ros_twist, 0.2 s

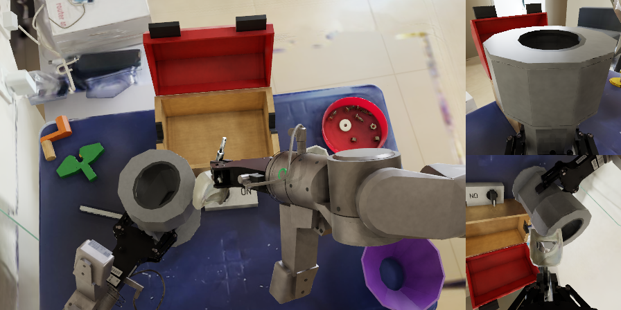R 396 -6 316, 46 48 -75, -17 88 45, 9. L 393 103 130, 76 -63 -18, -64 -77 1, 54. Camera 153 12 988, 36 -5 -93, -14 -99 0

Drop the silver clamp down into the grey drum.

right_twist: {linear: {x: 0.009, y: 0.072, z: 0.041}, angular: {x: -0.10, y: -0.52, z: 0.43}}
right_gripper: {position: 0.000}
left_twist: {linear: {x: 0.000, y: 0.000, z: 0.000}, angular: {x: 0.00, y: 0.00, z: 0.00}}
left_gripper: {position: 0.038}
